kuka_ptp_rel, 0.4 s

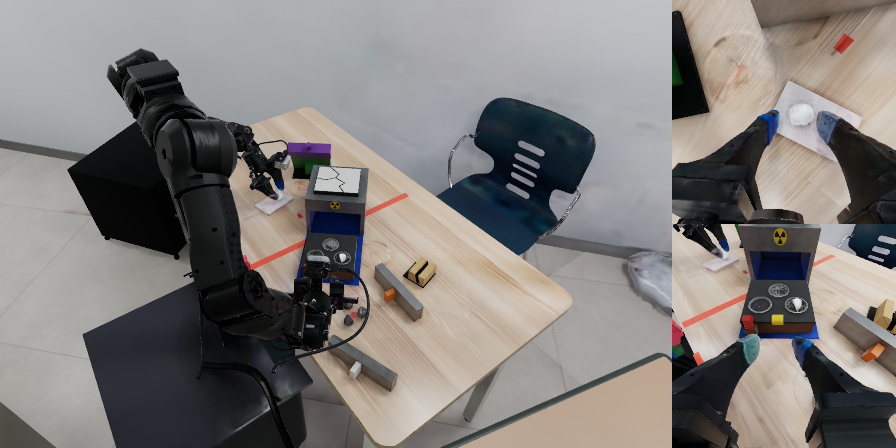R joints -17 52 -30 65 12 25 47, 193 -188 86, 59 72 -37, 77 -63 0, 35. L joints -17 -43 40 65 -27 -35 23, 284 210 28, 31 -36 -88, -77 -64 0, 41. Camera -124 -718 825, 41 61 -68, 83 -56 0

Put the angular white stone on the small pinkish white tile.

R: GRIP(36.1)
L: PTP_REL {A1 3.89, A2 -6.24, A3 -2.87, A4 12.68, A5 -5.69, A6 2.73, A7 6.33}
L: GRIP(41.3)
